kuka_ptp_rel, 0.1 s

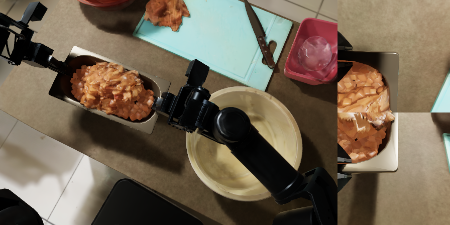R joints -65 -13 77 -85 -150 28 -63, 400 154 129, 3 49 -87, 13 -87 -48, 16. L joints 73 96 66 -78 114 77 -9, 360 466 133, 17 -46 -87, 13 -86 49, 17. Camera 224 25 902, 22 12 -97, 49 -87 0

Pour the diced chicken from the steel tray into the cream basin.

R: PTP_REL {A1 -0.30, A2 -2.16, A3 -1.09, A4 -2.80, A5 -0.88, A6 -0.79, A7 -1.23}
R: GRIP(0.0)
L: PTP_REL {A1 -0.99, A2 0.27, A3 0.57, A4 -1.04, A5 3.00, A6 0.37, A7 3.15}
L: GRIP(0.0)
